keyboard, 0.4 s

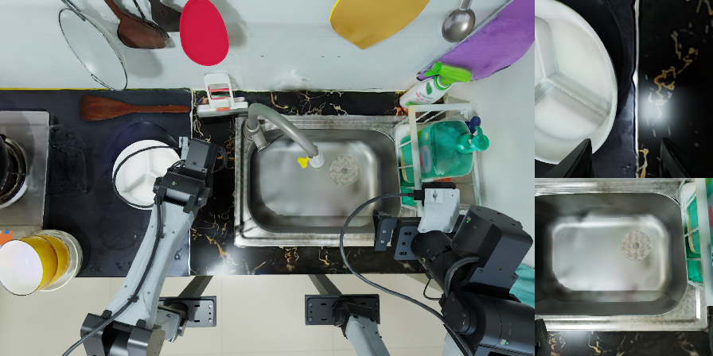R 268 555 -23, -2 88 47, 100 2 1, 98. L -185 758 63, -30 93 20, 95 30 0, 43. Camera 873, 2 100 8, 100 -2 0

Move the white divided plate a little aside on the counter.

L> a2 f7 w1 x1
